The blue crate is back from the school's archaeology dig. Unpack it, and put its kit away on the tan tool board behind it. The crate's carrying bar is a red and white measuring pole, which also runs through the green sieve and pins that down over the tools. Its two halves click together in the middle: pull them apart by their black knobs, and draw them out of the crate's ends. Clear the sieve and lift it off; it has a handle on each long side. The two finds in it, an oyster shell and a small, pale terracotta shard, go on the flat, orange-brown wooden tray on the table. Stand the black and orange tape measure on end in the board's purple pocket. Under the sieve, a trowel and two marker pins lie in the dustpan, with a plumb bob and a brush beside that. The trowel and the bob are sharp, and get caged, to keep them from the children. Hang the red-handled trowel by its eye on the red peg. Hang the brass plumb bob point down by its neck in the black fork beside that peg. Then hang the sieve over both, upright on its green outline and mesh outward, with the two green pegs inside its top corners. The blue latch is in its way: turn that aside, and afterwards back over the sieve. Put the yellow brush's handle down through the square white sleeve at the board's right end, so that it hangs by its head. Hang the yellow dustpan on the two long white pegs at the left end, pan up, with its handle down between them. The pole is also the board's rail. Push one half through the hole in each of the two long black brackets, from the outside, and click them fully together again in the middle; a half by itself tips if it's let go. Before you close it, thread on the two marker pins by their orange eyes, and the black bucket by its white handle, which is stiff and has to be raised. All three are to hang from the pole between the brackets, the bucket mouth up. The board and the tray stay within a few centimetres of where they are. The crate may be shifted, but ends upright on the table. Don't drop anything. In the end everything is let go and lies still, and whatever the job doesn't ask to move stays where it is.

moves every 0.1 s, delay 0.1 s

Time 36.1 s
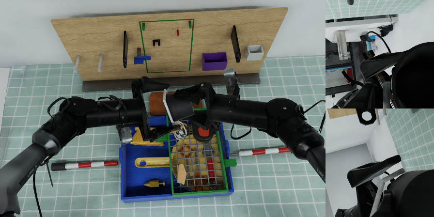C563 R505653331412535533525592469065 L503651328590536525478486597099

L500500500500500499460
L500500499500500500460
L499501500500500500460
L499501500500500500460
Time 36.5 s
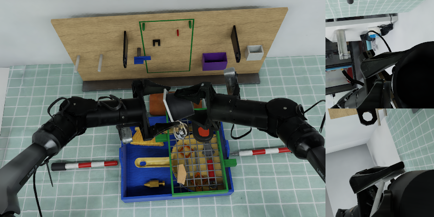C563 R505652331412535533525592470065 L503651328590536525478486597084

L499501500500500500460
hold
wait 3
R500501499500500499525
R500500499500500500525
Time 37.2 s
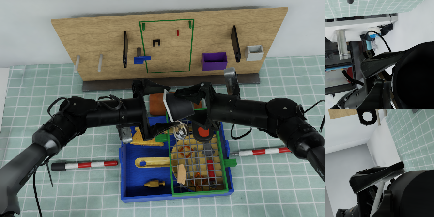C563 R505652331412535533525592470067 L503651328590536525478486597084

R500500500500500500521
R500501499
hold
hold
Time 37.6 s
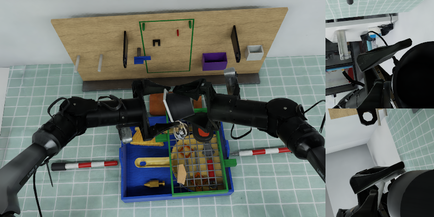C563 R505652331412534533525592469089 L503651328590536525479485597084

hold
R515495494
R531490488
R526501480505493492484 L490507512515505508490
R512516474509486484484 L479515525531509515490
R497532470515478477491 L469520534543514522490
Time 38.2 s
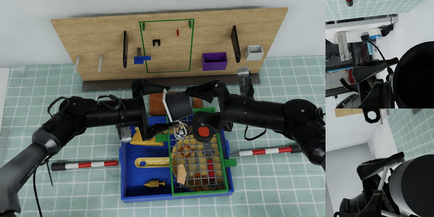C563 R512649327412536532528592474079 L501652330589537526481479596084

R490540468519473473500 L464522536548517525490
R488542467522470473500 L462522533547519527490
R490543470523469473500 L461522530547521527490
R494542475524468474500 L460522528545523528490
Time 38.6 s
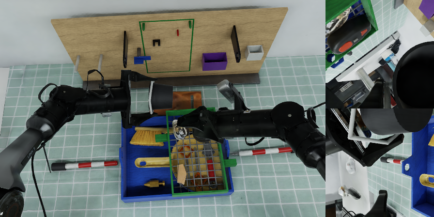C563 R509659316417554514555584505074 L490660341584546531508435576084

R497542478524467475500 L458523526544524528490
R499539482525466476500 L456524523542526528490
R500536484526465478500 L454524521541527529490
R501533487527464479500 L452525518539528529490
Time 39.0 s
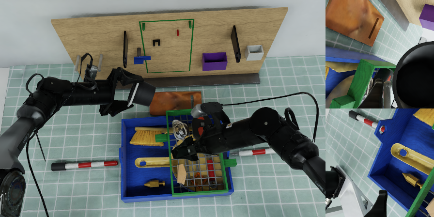C563 R507671306430572499563562548074 L476669349577554533544417534084

R502531489527463480500 L450525516537529529490
R503528492527462481500 L448526513535531529490
R503527494527461482500 L446526511534532529490
R503524497526461484500 L445527508532534528490
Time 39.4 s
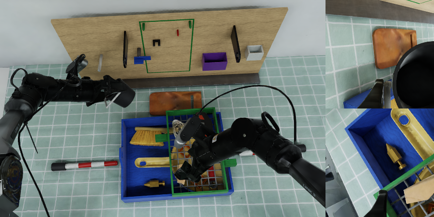C563 R508680299448585494543532585074 L460678354570564532570431484084

R502521499525462485500 L443527505530535528490
R501515503519471489500 L442528502528536527490
R499510505514480492500 L440528499527537527490
R498506506509489496500 L439528496525538526490
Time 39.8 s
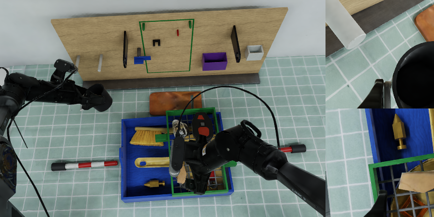C563 R509686297463593496508507599074 L441687355562572529571463440084

R498504507505495498500 L438528494523539526490
R498503507503498500500 L452531495517530520490
R497502506 L467535496511522514490
R497502505 L483528498506512508490
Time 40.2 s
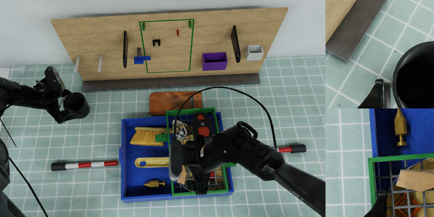C563 R510687297465594498502503600074 L423697353555580525548494412084

R497502505 L491522500504506505490
R497503505 L495512500502502503490
R497503505 L497506501
R497502505 L498502502
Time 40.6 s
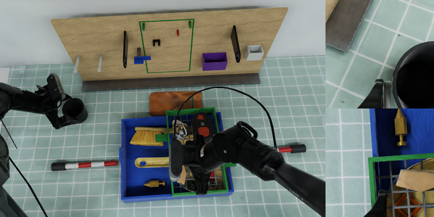C563 R510687297465594498501503600074 L421704352554581523541499409084

R497502505 L498501502
R497502505 L498501502
R497503505 L498501502
R497503505 L498501502
R498502505 L498501501
R498501504 L498501501
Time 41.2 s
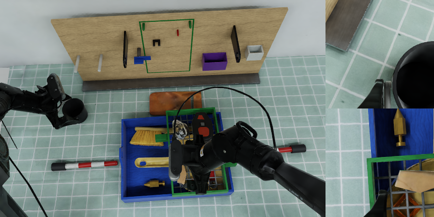C563 R509687297465594498501503600074 L421704352554581523541499409084

R498501504 L499501501
R498501504 L499501501
R498502504
R498502504
R498501504
R498501504
R498501504
R498502503
R498502503
R499501503
R499501503
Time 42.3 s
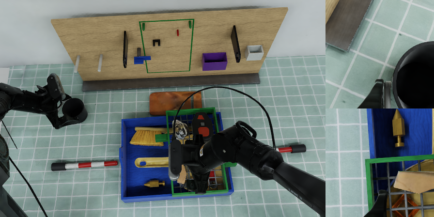C563 R509687298465594498501502600074 L421704352553581523541499409084

R499501502
R499501502
R499501502
R499501502
R499501502
R499501502 L499503500496506511490
L498506500492512521490
L496506500490517530490
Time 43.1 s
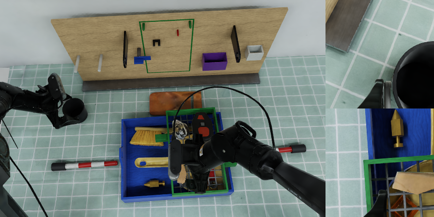C563 R509687298465594499502502600074 L421704353551584521538500408084

L494506499490518535490
L493506499491518536490
L492507498492517536490
L490507498494517537490
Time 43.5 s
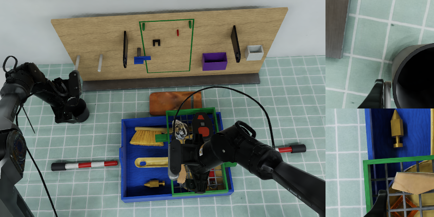C563 R509687298465594499502502600074 L422703353520598505517502401084

L489506499495517537490
L489507499497516538490
L488507499499516538490
L488506500502516538490
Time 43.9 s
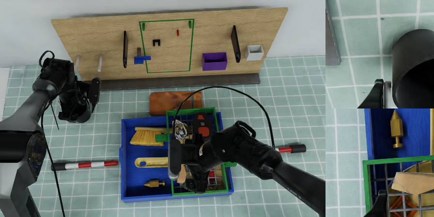C563 R509687298465594499502502600074 L422703353487599502496502400084

L488506500504516537490
L488506501506516537490
L489505501508516536490
L491505501511516535490
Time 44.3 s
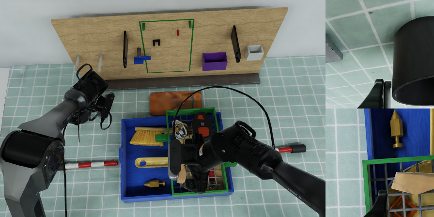C563 R509687298465594499501502600074 L421702353450586513475500403084

L494504501512516533490
L496504501509510522490
L498505501505505511490
L498506501502501504490
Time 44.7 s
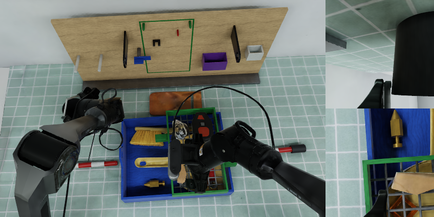C563 R509687298465594499501502600074 L419701354428560535456499410084

L498506499
L498506499
L498507499
L498507499
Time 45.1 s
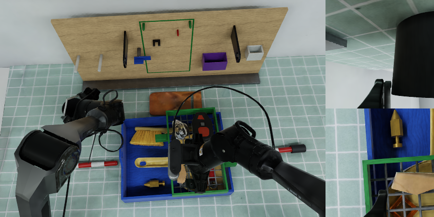C563 R509687298465594499501502600074 L419701354427558536455500411084

L498506499
R497514501 L498506499
R493528501 L499507499
R495526501 L499507499
R498517497 L498506499
R500506496 L498506499
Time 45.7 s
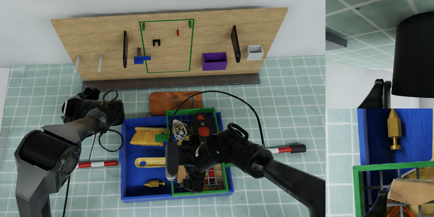C563 R507693300465594500501500600074 L419701354427558536455500411084

R500502496 L498506499
R501503496 L498506499
R501503496 L498507499
R501503496 L498507499
R501503496 L499506499
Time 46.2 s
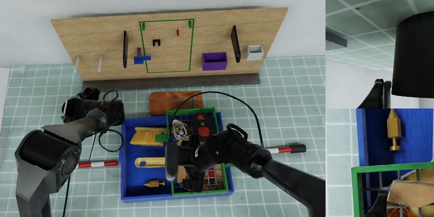C563 R507694300465594501501500600074 L419701354427558537455500411084

R501503496 L499506499
R501502496 L499506499
R501501497 L499506499
L499506499
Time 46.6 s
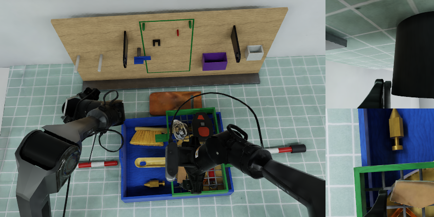C563 R507694299465594500501501600074 L419701354427557537455500411084

L499506499
R500504499 L499506499
R499508498 L499506499
R498511498 L499506499
R497512498 L499506499
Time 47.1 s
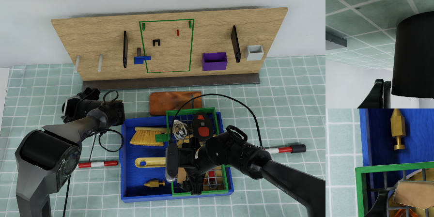C563 R507695299465594499502501600074 L419701354427557537455500411084

R498508499 L499506499
R499504500 L499506499
L499506499
L500506499
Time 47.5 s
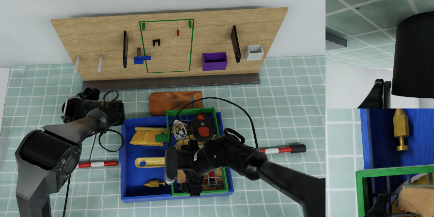C563 R507698298465594499502501600074 L419701354427557537455500411084

L499506499
L499506499
L499506499
L499506499
R500500500500500500460 L499506499
R500500500500500500460 L499506499
R500500500500500500460 L499506499
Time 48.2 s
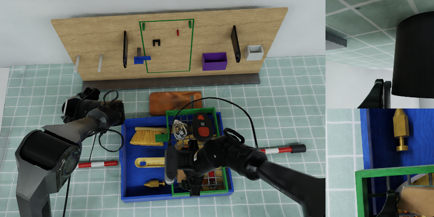C563 R507698298465594499501501600059 L419701354427557537455500411084

R500500500500500500460 L499506499
R500500500500500500460 L499506499
R500500500500500500460 L499506499
R502484503 L500503499
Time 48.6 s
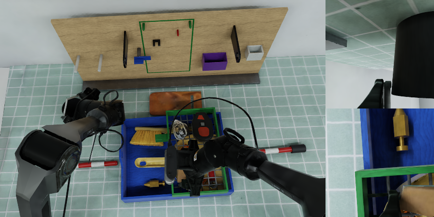C563 R506698298465594499501501600056 L419701354427557537455500411084

R503467505 L500500499
R504453508500501500490 L499501499499499500517
R506447512501502499490 L499501499499499500517
R505461531499516497490 L499501499499499500514
R504475550498529495490 L499498499
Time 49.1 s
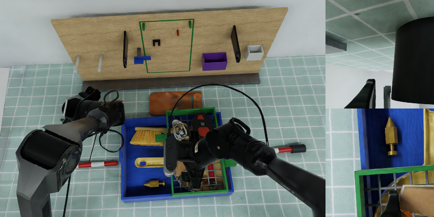C563 R506686301464593500503501600056 L419702354427558536455499411098

R504489566497541494490 L505481496
R505497574497546494490 L512466492501500500500
R509502577498549495490 L517453489501500499500
R512502578499550496490 L520446488
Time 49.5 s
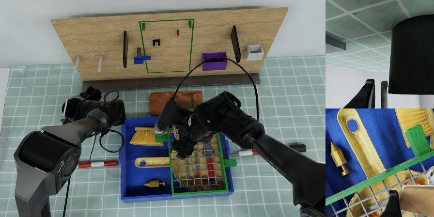C563 R506683322472595510543503590056 L421699352428559536454498411099

R516503577501551498490 L522467487499501490460
R519503577503552500490 L524489485496503482460
R523505574505551502490 L529508485495505472460
R525506571506550503490 L534519484495507467462
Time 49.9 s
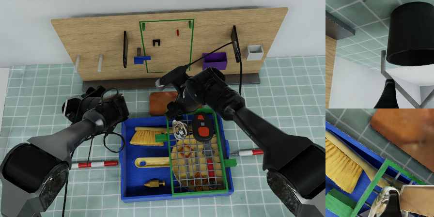C563 R508685344483596522581501559056 L427690349434566536453501412066

R523514556505540502490 L539517487499507465475
R519521542505530502490 L540511490502506465490
R513531524503516500490 L542500495506505465500
R507536515503508500490 L542492498509504465500
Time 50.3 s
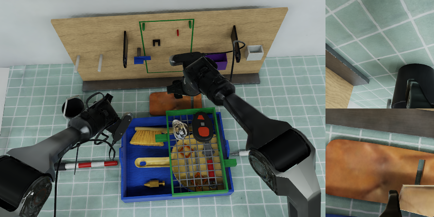C563 R515694363495595532599501513056 L441699343470588537449518416028

R504540509503503500490 L539482503513502466500
R503543507503502500490 L537474507515500467500
R503533506 L530465511518498469500
R503522506 L524459514521496470500
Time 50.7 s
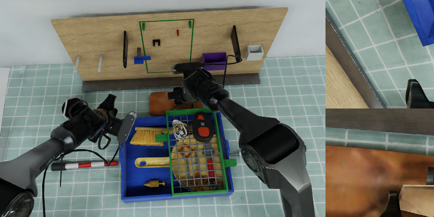C563 R516708364496595532600501510056 L453696343504588548459545421028

R503508506 L514452516524493472500
R502499506 L506447517525491474500
R503497504 L495442517527488477500
R504497504 L486439517528486478500
